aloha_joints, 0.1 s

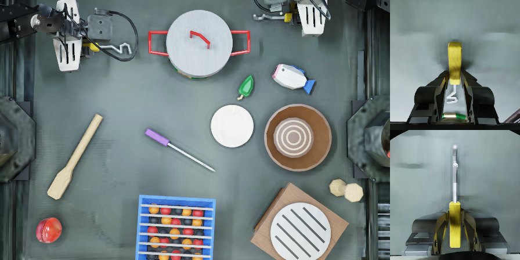R joints -58 13 28 13 44 -67, 295 -244 15, 0 17 -98, 100 2 0, 17. L joints 51 3 43 -20 34 63, 222 242 13, 1 -27 -96, 100 4 0, 18. Camera -2 -3 844, 3 -1 -100, 0 -100 1
[0.882, 0.048, 0.752, -0.354, 0.594, 1.105, 0.28, -1.015, 0.225, 0.482, 0.230, 0.775, -1.176, 0.27]

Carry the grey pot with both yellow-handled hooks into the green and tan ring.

[0.882, 0.048, 0.752, -0.353, 0.594, 1.105, 0.57, -1.019, 0.226, 0.489, 0.235, 0.775, -1.175, 0.56]
